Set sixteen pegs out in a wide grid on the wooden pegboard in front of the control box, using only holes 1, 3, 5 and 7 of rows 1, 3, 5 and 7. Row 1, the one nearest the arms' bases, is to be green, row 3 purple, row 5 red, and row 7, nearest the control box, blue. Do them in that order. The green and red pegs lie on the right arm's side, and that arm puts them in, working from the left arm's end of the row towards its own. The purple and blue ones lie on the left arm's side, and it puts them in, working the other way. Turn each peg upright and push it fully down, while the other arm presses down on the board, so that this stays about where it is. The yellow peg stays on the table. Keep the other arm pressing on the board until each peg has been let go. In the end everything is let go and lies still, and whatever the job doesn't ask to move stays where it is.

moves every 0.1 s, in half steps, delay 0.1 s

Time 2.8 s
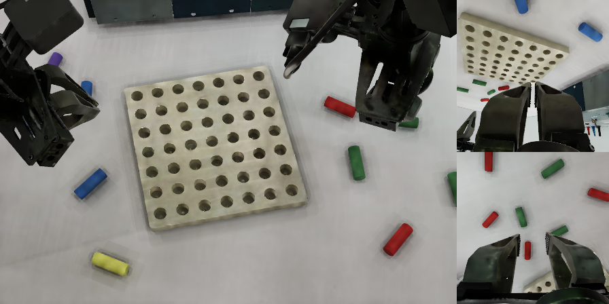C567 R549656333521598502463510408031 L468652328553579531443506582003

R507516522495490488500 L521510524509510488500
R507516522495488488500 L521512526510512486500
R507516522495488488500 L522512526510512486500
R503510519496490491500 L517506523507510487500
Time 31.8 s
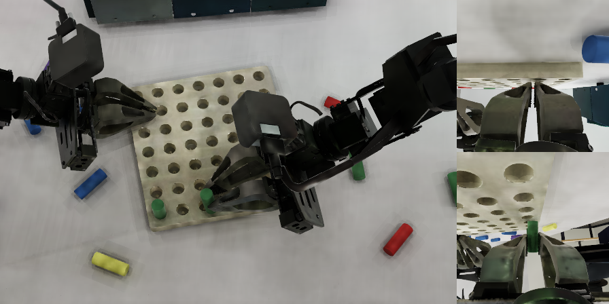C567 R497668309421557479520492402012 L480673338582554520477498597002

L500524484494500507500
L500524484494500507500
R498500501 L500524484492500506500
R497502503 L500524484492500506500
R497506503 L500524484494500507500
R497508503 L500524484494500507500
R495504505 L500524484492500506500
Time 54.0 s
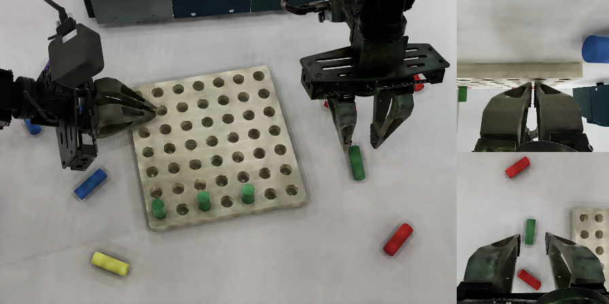C567 R539669326500591458403490478031 L480673338582554520477498597002

R502504500497504495500 L500524484494500507500
R502510500494508490500 L500524484495500505500
R504516499491512485500 L500524484494500507500
R504518499490514483500 L500524484494500507500
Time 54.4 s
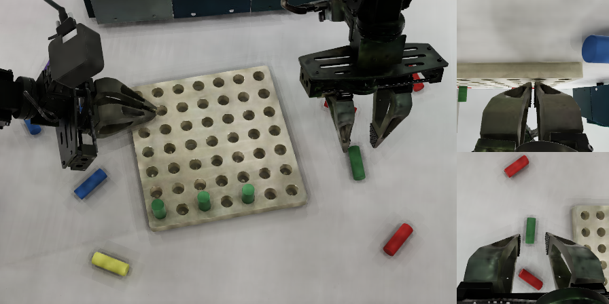C567 R539670327501590457402492481031 L480673338582554520477498597002

R502520499491512485500 L500524484494500507500
R503520497493508488500 L500524484492500506500
R503522497496504493500 L500524484492500506500
R503522497 L500524484494500507500
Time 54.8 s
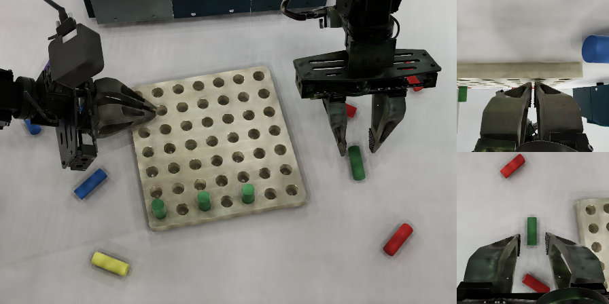C567 R540673327505588453401499487031 L480673338582554520477498597002

R503522497 L500524484494500507500
R503522497 L500524484492500506500
R505514497500502498469 L500524484492500506500
R504508499500502498469 L500524484494500507500
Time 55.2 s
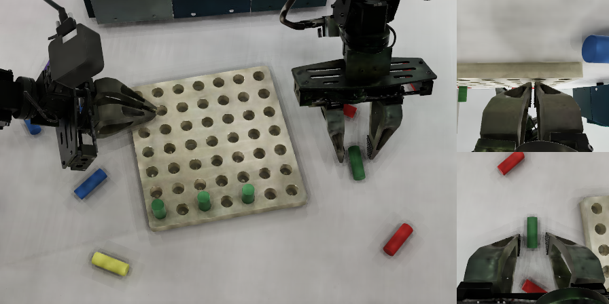C567 R540677327506588452401499487024 L480673338582554520477498597002

R500504498498502500484 L500524484494500507500
R500504498498502500490 L500524484492502506500
R500502498500502500490 L500524484492500506500
R503504497499502498490 L500524484494500507500
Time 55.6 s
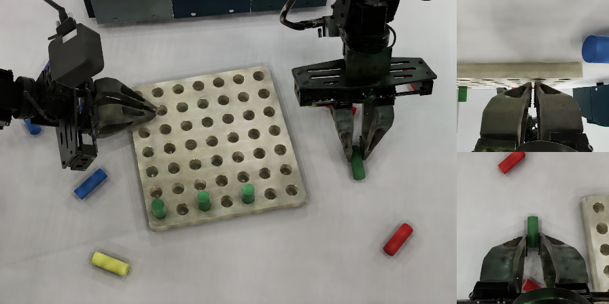C567 R540677327506588452401500487012 L480673338582554520477498597002

R500490498503496505490 L500524484494502507500
R500476498506490510490 L500524484494500507500
R500466500514482520490 L500524484494500507500
R500460500518476527490 L500524484494500507500
R498460500520474529490 L500524484494500507500
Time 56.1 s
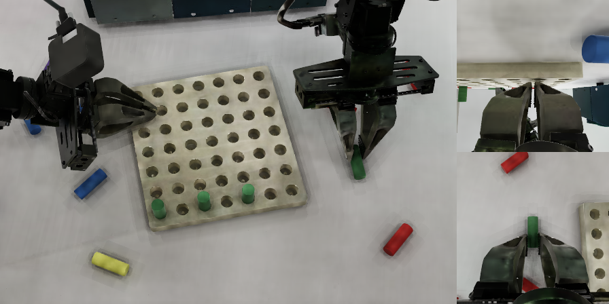C567 R539675326503590456403493479012 L480673338582554520477498597002

R500462500521474530490 L500524484492500506500
R499464496521474530490 L500524484492502506500
R498464493521474530490 L500524484494500507500
R496466493520476529490 L500524484494500507500
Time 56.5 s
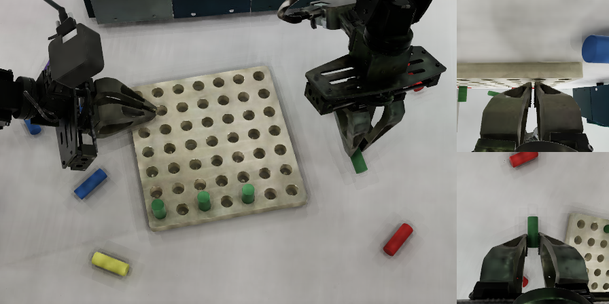C567 R538670326492594467411478460012 L480673338582554520477498597002

R494468492520476529490 L500524484494500507500
R492470490519476531490 L500524484494500507500
R493472488519476531490 L500524484494500507500
R491474487519476531490 L500524484492502506500
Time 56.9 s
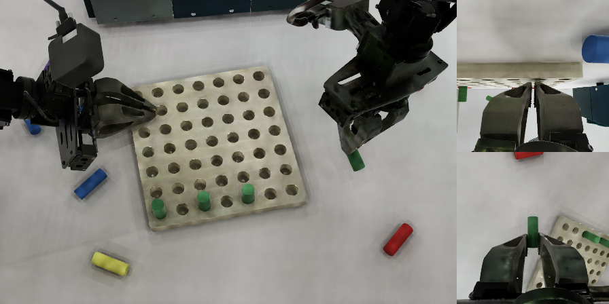C567 R536665324479595476425468442012 L480673338582554520477498597002

R489476485519476531490 L500524484492500506500
R488478483519476531490 L500524484494500507500
R486480482519476531490 L500524484494502507500
R484482482519476531490 L500524484494500507500
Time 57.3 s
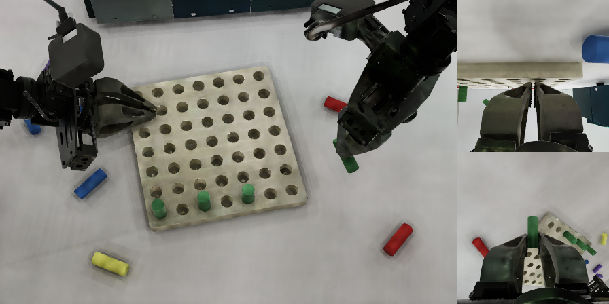C567 R533662322464592483444464425012 L480673338582554520477498597002

R484484480518476529490 L500524484494500507500
R484486480518476529490 L500524484494500507500
R483490477517476531490 L500524484492502506500
R483494477517476533490 L500524484492502506500
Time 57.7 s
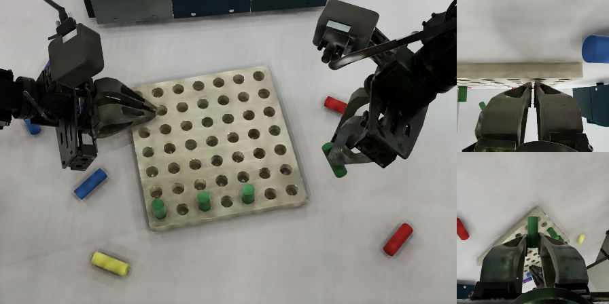C567 R529660319451586486466466412012 L480673338582554520477498597001

R483496477515478532490 L500524484494500507500
R481500475515478532490 L500524484495500505500
R483506475513476530490 L500524484494500507500
R483512475511476530490 L500526484492500506500
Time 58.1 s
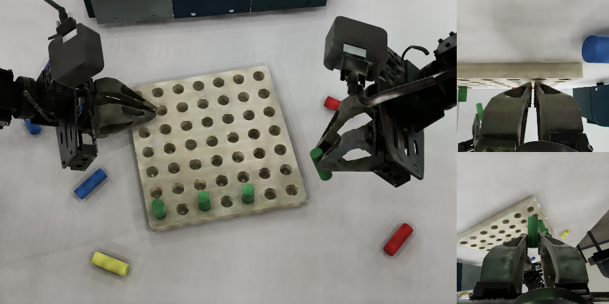C567 R526659317437577488488475404012 L480673338582554520477498597001

R485516476511476531490 L500524484494500507500
R488520481511476531490 L500524484494500507500
R492522484509478529490 L500524484494500507500
R493518488506482524490 L500524484492502506500
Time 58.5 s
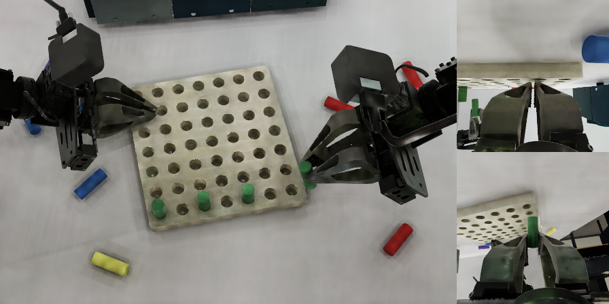C567 R523661314427566483510486401012 L480673338582554520477498597001

R495512497505486520490 L500524484492502506500
R496512499503490515490 L500524484494500507500
R498514501502494511490 L500524484495500505500
R500508500499498506490 L500524484494500507500
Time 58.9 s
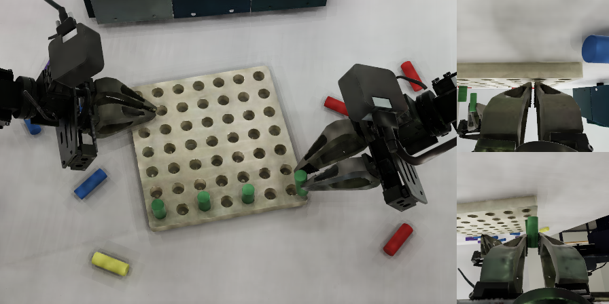C567 R522664313422559479520492402012 L480673338582554520477498597001

R498508500 L500526484492500506500
R496510499 L500524484494500507500
R498510500 L500524484494500507500
R499512496 L500524484492500506500
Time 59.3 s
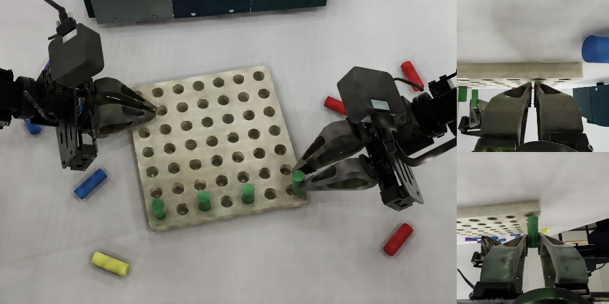C567 R522666314422559479520492402012 L480673338582554520477498597001

R499512496 L500524484492500506500
R501508496 L500524484494500507500
R501506494 L500524484494500507500
R501506494 L500524484494500507500
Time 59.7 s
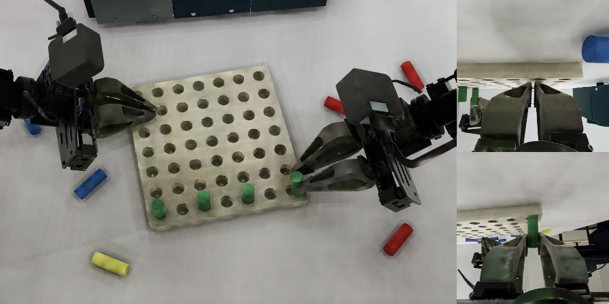C567 R521667314421558479520493402012 L480673338582554520477498597001

R501506494 L500524484492502506500
R501506494 L500524484492502506500
R501506494 L500524484494500507500
R501506494 L500524484494500507500
R501506494 L500524484494500507500
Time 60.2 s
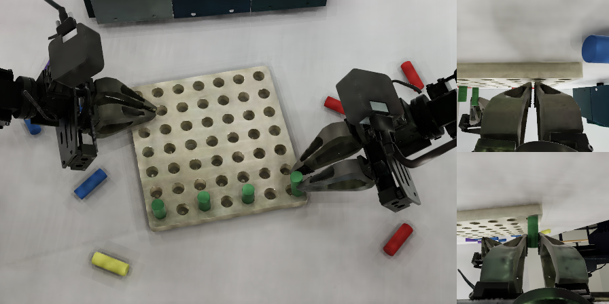C567 R521667314421558479520493402012 L480673338582554520477499597001

R501506496 L500524484494502507500
R499504498 L500524484494500507500
R498504500 L500524484494500507500
R498506500 L500524484494500507500
R496506501 L500524482494502507500
R495504503 L500524482492500506500
R496504501 L500524484492500506500
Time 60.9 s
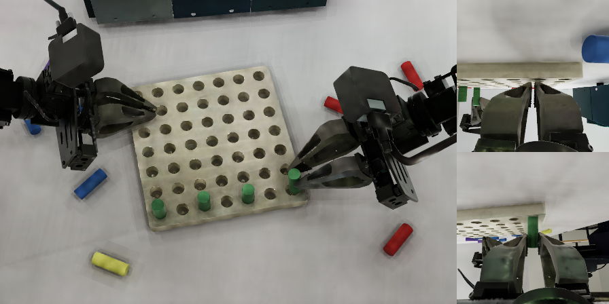C567 R521667315421558479521493402012 L480673338582554520477498597001

R494504499 L500524484494500507500
R494506499 L500524484494500507500
R492506498 L500524484492500506500
R494508499 L500524482492500506500
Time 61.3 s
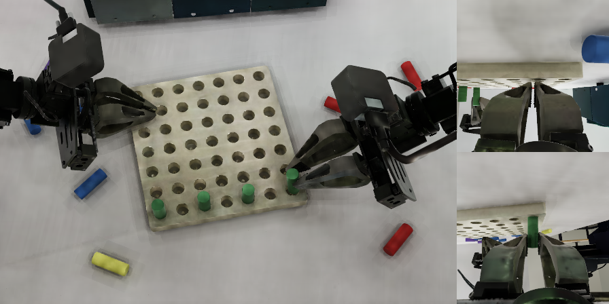C567 R520667315421558479521492403012 L480673338582554520477498597001

R496510499 L500524484494502507500
R500510500 L500524484494502507500
R500510500 L500524484494502507500
R503510497 L500524484494500507500
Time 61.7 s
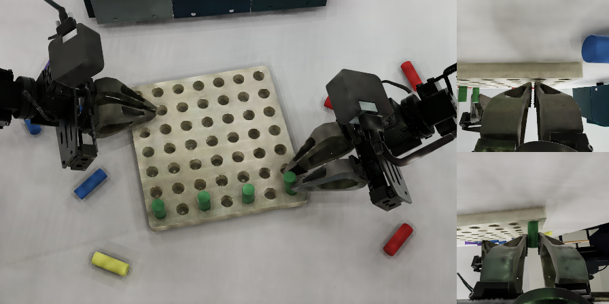C567 R520669315422558478521492403012 L480673338582554520477498597001

R503512495 L500524484494502507500
R503508497 L500524484492500506500
R503506495 L500524484494500507500
R503506495 L500524484494502507500
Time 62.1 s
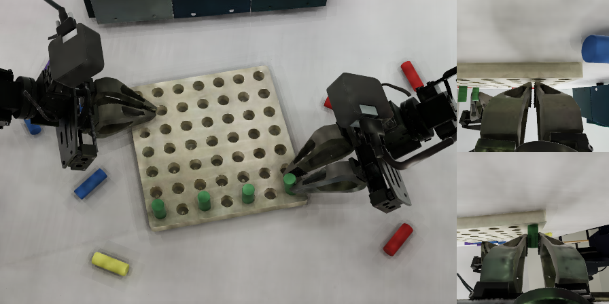C567 R520670315421558478521492403012 L480673338582554520477498597001

R503506495 L500524482492500506500
R503504497 L500524484494500507500
R503504497 L500524484494502507500
R503506495 L500524482492500506500
R503504497 L500524484494500507500
R503504497498502501520 L500524484494502507500
R503504497498502501520 L500524482492500506500
R501504494498502501515 L500524484494500507500
R501500496 L500524484494502507500
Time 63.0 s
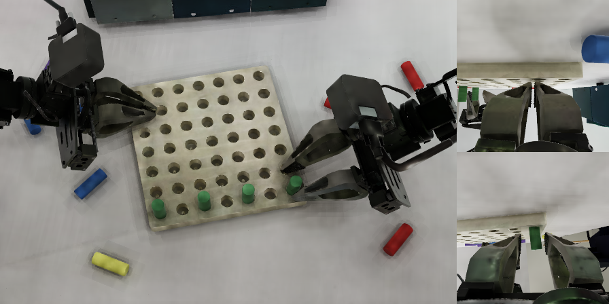C567 R520671315421558479521492402029 L480673338582554520477498597001

R503498497 L500524482492500506500
R501500494 L500524484494500507500
L500524484494502507500
R502488499 L500524482492500506500
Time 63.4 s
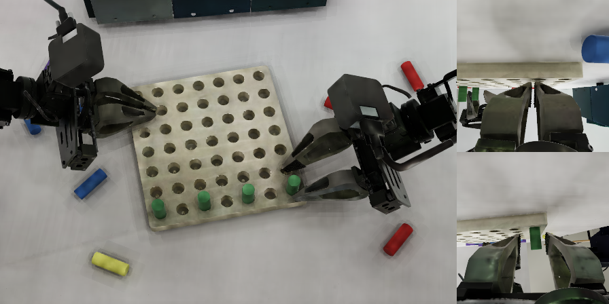C567 R520671315421558479520493402030 L480673338582554520477498597001

R505476505 L500524484494500507500
R506466510 L500524484494502507500
R505462514 L500524482492500506500
R504460515 L500524484494500507500
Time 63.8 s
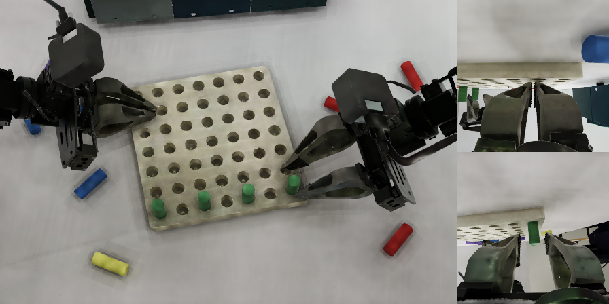C567 R521668315421557478520491403030 L480673338582554520477498597001

R504462515504500501500 L500524484494502507500
R500472525 L500524482492500506500
R495480536506500501500 L500524484494500507500
R490484543508500502500 L500524484494502507500
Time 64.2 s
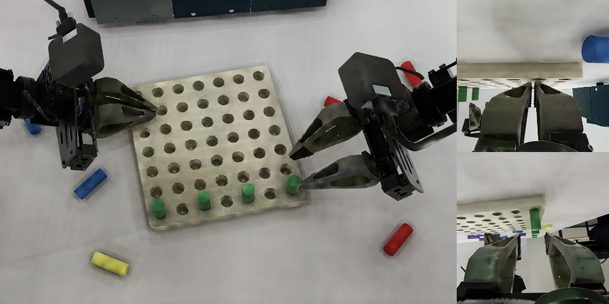C567 R521664317421557478520491403030 L480673338582554520477498597001

R490486543506500501500 L500524482492500506500
R488488540 L500524484494500507500
R488490540 L500524484494502507500
R487492538504498501500 L500524482492500506500
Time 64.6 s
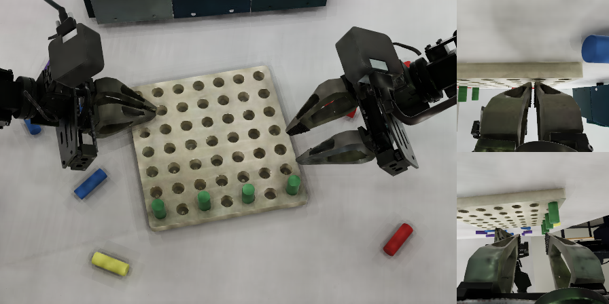C567 R520662323420557480520493402030 L480673338582554520477498597001

R489494530 L500524484494500507500
R486496532504498501490 L501520486495500505500
R484498533504498501490 L501516488495500505500
R481498535504498501495 L502512490
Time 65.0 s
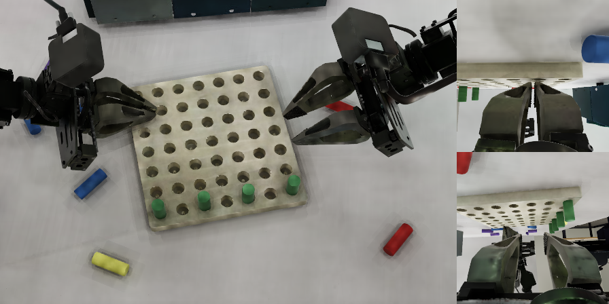C567 R519662329420557480520495402024 L480673338582554520477498597001

R481498536 L504510493497500503500
R481498536 L503506495
R481496536504498501500 L505502497500500502500
R481496536 L506500499
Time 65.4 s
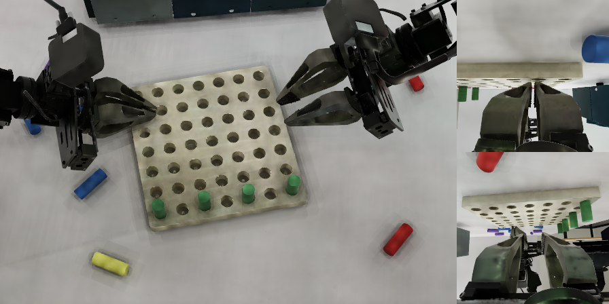C567 R517662334420556481520495402021 L480673338582554520477499597001

R482496533 L506498499
R480498530504500501490 L500490498499500504500
R480500532506500501490 L495482495498500508500
R477500536505500503494 L491476496498500510500
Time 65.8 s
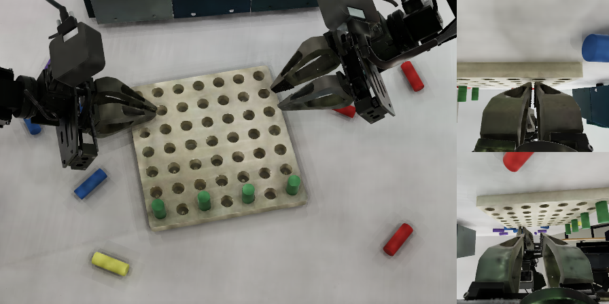C567 R516663339420556481520496402015 L479673338581556520477499597001

R478500538 L491468496500500510500
R476498537 L490464498500500508500
R478496532 L494466499501500506500
R480498524504498501494 L488466497502500509500
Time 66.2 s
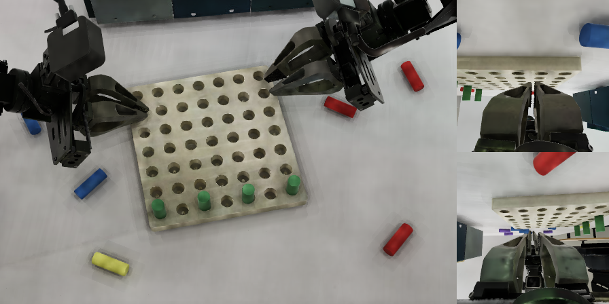C567 R514665344419556482520497402012 L477671337577562518477500597001

R481504520504498501494 L481466495501500513500
R479506518 L477464494501500515500
R479506518 L474466496498500516500
R479504518 L475466494498500516500
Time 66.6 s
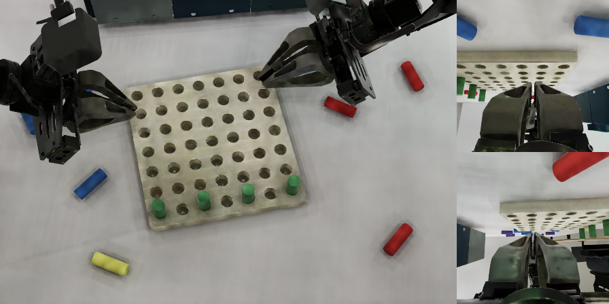C567 R512667346419556482521498402002 L474667335571568517477500597001

R482504516 L472468495500500516507
R483500512 L471472493500500516507
R483500510506500501500 L469476492500500518505
R483500510 L469476490500500518500
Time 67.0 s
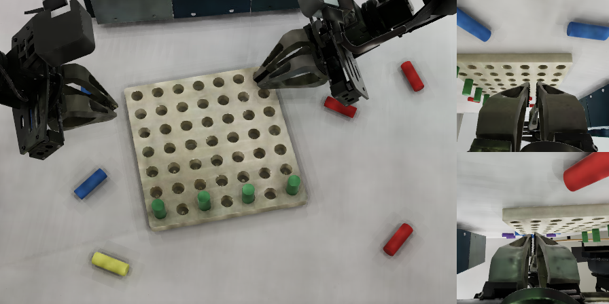C567 R511669347419555481521497402002 L469665334563576515477500597006

R484502508 L471476491500500516500
R485498509 L483480496500500510500
R487494509 L481482495500498510507
R487494509 L475482494499498514507
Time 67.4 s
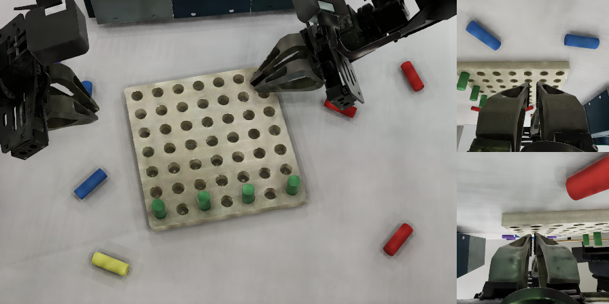C567 R510671347419555482521498402002 L464663332556582513478500597007

R485496509 L471482493498498516500
R485496509 L469482490500500516500
R485496511 L469484490500500516500
R487494511 L481486495500500510500
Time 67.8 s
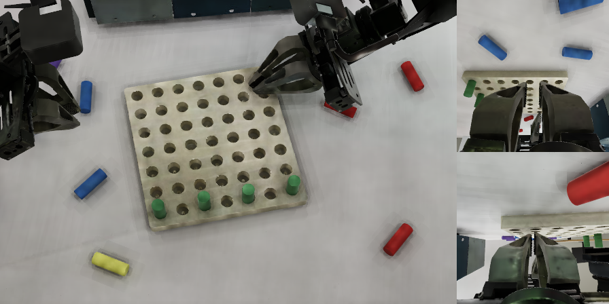C567 R509672347419555482520498402002 L459662330547588511477500597012

R487494509 L479486495499500512507
R487494509 L475486492499500514507
R487496509 L471484493500500516500
R490498508 L469486490500498516500
